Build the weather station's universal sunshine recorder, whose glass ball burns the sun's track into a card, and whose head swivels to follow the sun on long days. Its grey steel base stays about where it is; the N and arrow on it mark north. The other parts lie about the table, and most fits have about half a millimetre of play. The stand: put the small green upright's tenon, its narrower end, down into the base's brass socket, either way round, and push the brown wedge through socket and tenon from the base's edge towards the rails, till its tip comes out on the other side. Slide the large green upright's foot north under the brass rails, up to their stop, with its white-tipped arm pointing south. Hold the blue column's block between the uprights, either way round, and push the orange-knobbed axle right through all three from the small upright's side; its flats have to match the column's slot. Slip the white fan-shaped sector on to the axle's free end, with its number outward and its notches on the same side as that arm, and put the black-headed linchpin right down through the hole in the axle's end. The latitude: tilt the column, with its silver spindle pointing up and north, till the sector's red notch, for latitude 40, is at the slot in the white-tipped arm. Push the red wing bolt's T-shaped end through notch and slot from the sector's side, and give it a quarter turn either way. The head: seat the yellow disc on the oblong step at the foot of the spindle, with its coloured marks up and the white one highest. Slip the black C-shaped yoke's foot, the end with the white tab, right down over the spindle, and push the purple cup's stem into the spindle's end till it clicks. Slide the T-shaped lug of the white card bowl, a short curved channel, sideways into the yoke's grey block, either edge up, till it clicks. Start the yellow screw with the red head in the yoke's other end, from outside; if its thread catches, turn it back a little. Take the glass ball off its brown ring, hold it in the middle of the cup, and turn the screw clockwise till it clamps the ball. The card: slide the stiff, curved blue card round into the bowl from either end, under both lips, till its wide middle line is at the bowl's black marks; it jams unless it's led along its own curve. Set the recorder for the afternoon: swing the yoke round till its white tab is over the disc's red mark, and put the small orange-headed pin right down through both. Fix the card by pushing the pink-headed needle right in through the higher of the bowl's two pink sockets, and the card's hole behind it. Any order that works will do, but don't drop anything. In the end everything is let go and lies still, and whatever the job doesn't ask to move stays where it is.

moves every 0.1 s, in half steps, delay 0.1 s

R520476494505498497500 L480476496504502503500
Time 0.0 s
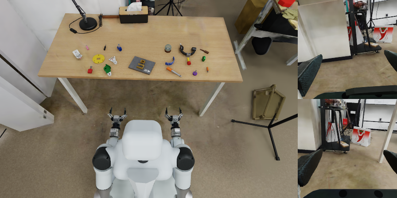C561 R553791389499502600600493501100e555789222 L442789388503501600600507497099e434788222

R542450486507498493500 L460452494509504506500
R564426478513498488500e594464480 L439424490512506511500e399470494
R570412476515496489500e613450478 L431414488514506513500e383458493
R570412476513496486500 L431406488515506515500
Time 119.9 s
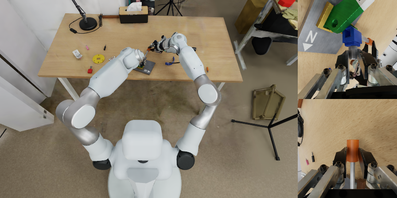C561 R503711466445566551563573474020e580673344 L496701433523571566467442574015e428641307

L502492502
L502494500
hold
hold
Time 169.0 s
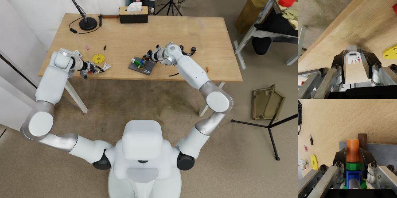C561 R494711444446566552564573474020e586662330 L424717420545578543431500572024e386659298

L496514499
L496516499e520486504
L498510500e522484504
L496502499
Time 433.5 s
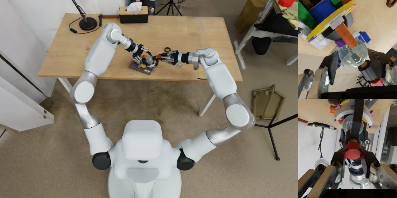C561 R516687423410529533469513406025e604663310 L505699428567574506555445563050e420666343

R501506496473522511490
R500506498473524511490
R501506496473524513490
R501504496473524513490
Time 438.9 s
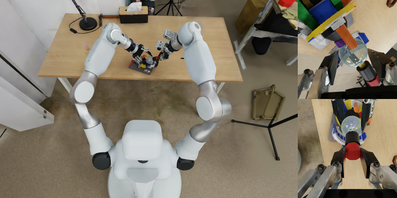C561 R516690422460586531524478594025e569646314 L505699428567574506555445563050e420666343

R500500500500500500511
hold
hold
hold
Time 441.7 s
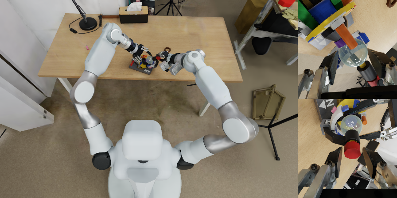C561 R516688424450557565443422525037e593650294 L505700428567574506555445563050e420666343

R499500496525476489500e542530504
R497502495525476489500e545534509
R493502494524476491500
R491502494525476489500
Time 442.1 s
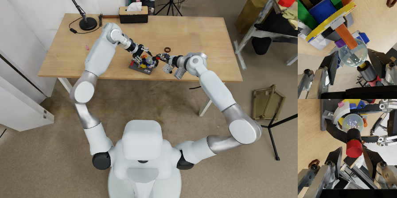C561 R517688424443549566433426496037e602656295 L505700428567574506555445563050e420666343

R495502495525476489500
R495500495525474489500
R497500495525474489500
R496500497524476491500
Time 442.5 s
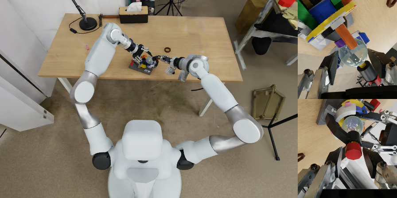C561 R516688424435542564429436470037e608661297 L505700428567574506555445563050e420666343

R498498498526476491500
R498500498527476489500
R498498498525476489500
R496498497524476491500
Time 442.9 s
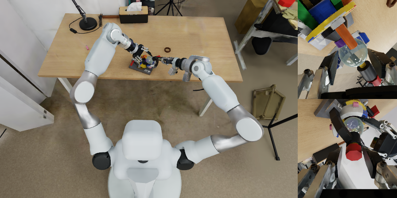C561 R516689423428536559432451447037e613668300 L505700428567574506555445563050e420666343

R500496500524478491500
R502498500513488495476
R500494500504496499476e496496499
R498494498502498500483e495492495
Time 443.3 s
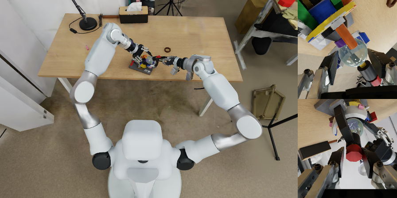C561 R516689423423533554436462433029e615671302 L505700428567574506555445563050e420666343

R500496500502500500487
R500496500500500502487
R498496498500500502487
R498498498500500500488
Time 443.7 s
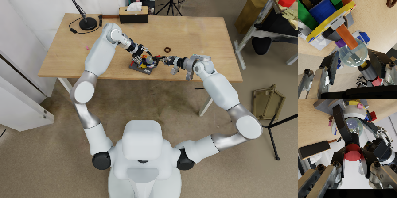C561 R516689423423533554437462433025e614670302 L505700428567574506555445563050e420666343

R500498500500500500489
R500498500500500500489
hold
R500500500489510506490
R500500500478520510490
R500500500476522509490
R500502500476522509490
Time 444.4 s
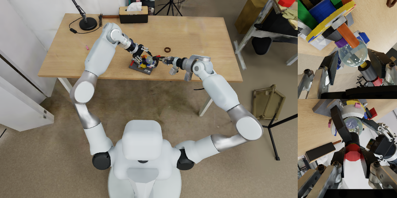C561 R515688423425534557434454441025e613668300 L505700428567574506555445563050e420666343

R500502500475524511490e472464478
R500502500475524511490e468462479
R500504500473522511490
R500504500473522511490
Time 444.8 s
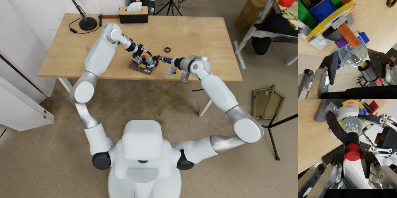C561 R516688424433540563430437466025e607661296 L505700428567574506555445563050e420666343

R500504500473522511490
R498502500475522511490
R498502500475524511490
R498504500473524511490
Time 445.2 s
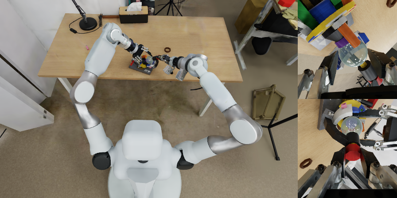C561 R516689424440547565433427491025e602656294 L505700428567574506555445563050e420666343

R498504500473522511490e480488506
R500504500473522511490e486492509
R498504502473522511490
R498504502473522511490
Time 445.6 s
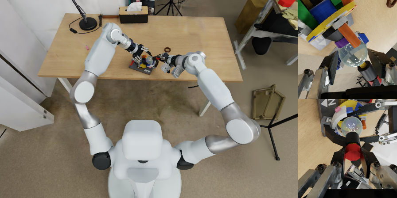C561 R516689423447555565440422517025e597652294 L505700428567574506555445563050e420666343

R500504502473522511490
R498504502473524511490
R498504502473524511490
R500504502475522511490
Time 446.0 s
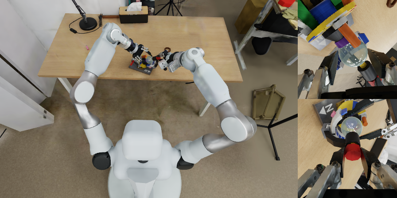C561 R516689423453563562451423541027e591649296 L505700428567574506555445563050e420666343

R500504502475522511490
R500504502473524513490
R500504502473524511490
R500504502473522511490
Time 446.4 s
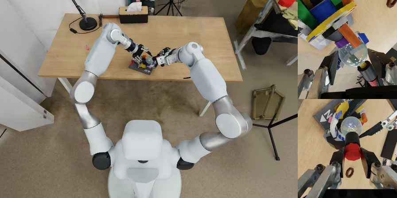C561 R516689423457570557467429562026e586647299 L505700428567574506555446563050e420666343

R498504502473522511490
R500506502473524513490
R500504502484514507490
R500504502
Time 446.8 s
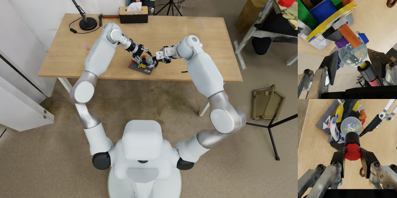C561 R516689423460576551483440578025e581646303 L505700428567574506555446563050e420666343

R500504502
R500506502
R500506502
R498504502
R498504502
R500504502
R500504502
R500504502
R498504502
R498504502
R500504502
R498506500489510506490
R498506500475520511490
R498506500471524512490
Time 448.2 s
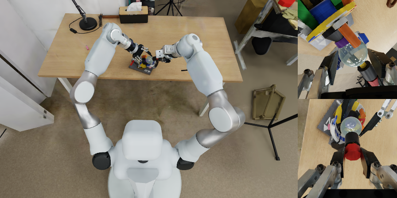C561 R516689423460578548490444583026e580646305 L505700428567574506555446563050e420666343

R498506500471524512490
R498506500471524512490
R498506500471524512490
R498508500471524512490
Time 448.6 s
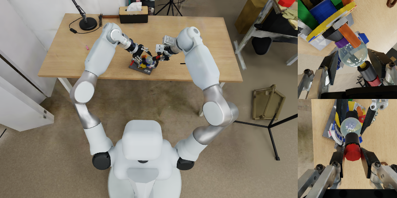C561 R516689423460583538511463592027e575646311 L505700428567574506555446563050e420666343

R498508500471524512490
R500508500482514507490
R500508502
R498508500
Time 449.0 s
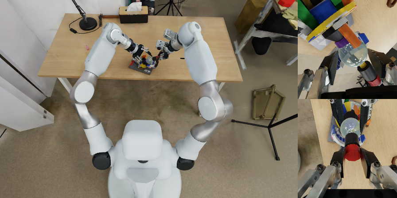C561 R516689423459585531525478594026e572647315 L505700428567574506555446563050e420666343

R498508500
R498508500
R498508500
R498508500
R498508500
R498508500
R498508500
R498508500
R498508500
R498508500
R500508500509490494490
R500506500521480488490
R500506500525476487490
R500506500525478489490
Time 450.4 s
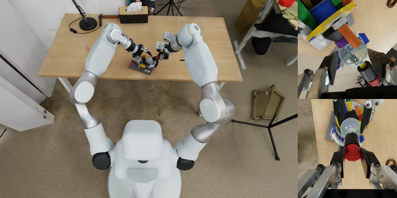C561 R516689423460584536515468593025e573647312 L505700428567574506555446564050e420666343

R502506500525478489490
R502506500525478487490
R502506500525478487490
R502504498525478487490
